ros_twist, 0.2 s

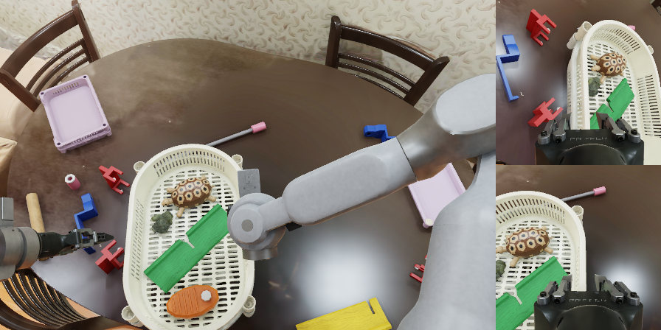R 446 -145 185, 48 -11 -87, -22 -98 0, 37. L 469 189 195, 24 -53 -81, -20 -85 50, 41. Camera 66 -25 1026, 50 -16 -85, -30 -95 0

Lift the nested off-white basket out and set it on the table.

right_twist: {linear: {x: 0.005, y: 0.000, z: 0.001}, angular: {x: 0.00, y: 0.00, z: 0.00}}
right_gripper: {position: 0.037}
left_twist: {linear: {x: -0.003, y: -0.023, z: -0.002}, angular: {x: -0.02, y: 0.06, z: 0.04}}
left_gripper: {position: 0.039}
